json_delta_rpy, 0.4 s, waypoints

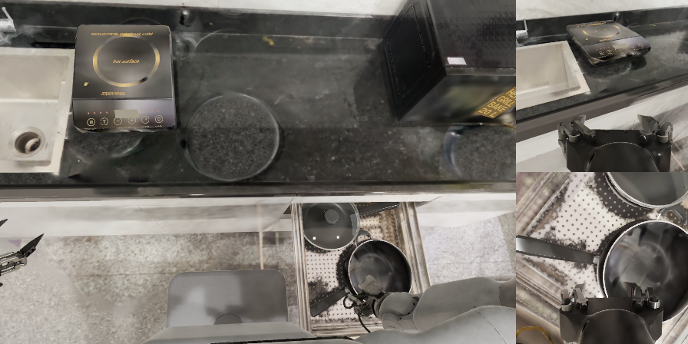R 104 -430 -232, 8 -11 -99, 63 -77 14, 65. L 290 443 92, 73 -32 -61, -38 -93 3, 88. Camera 152 2 846, 33 -10 -94, -4 -100 9

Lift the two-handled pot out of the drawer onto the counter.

{"right": {"position": {"x": 6.3, "y": -5.3, "z": -61.4}, "rotation": {"roll": 0.1, "pitch": -0.1, "yaw": -0.1}, "grip": 0.15}}
